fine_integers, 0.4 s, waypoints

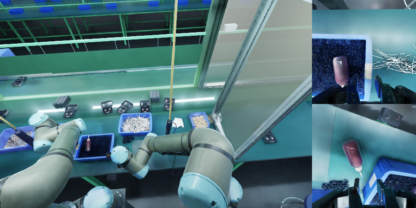R 274 275 106, 42 29 -86, -31 94 16, 35. L 350 564 132, 7 -8 -99, 0 100 -8, 34. Camera -117 27 999, 66 -3 -75, -8 -100 -3
27409,27510,10621,-3699,26132,3266,3519,34970,56422,13192,26,30728,-1227,3408

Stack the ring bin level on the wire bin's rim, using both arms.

30105,32470,11952,-13,24496,1960,3471,34980,56428,13201,26,30725,-1220,3391
